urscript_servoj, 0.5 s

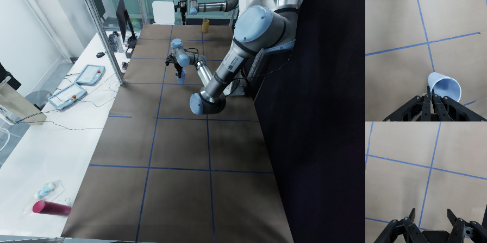R joints 88 -98 99 -88 133 -7, 434 -818 187, -1 -3 -100, 18 -98 2, 88. L joints -34 -136 -94 -88 -118 -55, 439 43 135, -3 -11 -99, -23 -97 12, 5. Camera 373 1119 1013, 2 -57 -82, -100 -3 -1
servoj([1.5284, -1.7176, 1.7283, -1.5436, 2.3205, -0.1207]) # right
rq_move(0) # right
servoj([-0.5908, -2.3660, -1.6355, -1.5320, -2.0548, -0.9573]) # left
rq_move(241) # left

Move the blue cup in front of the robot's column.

servoj([-0.5865, -2.3708, -1.6364, -1.5345, -2.0519, -0.9626]) # left
rq_move(255) # left
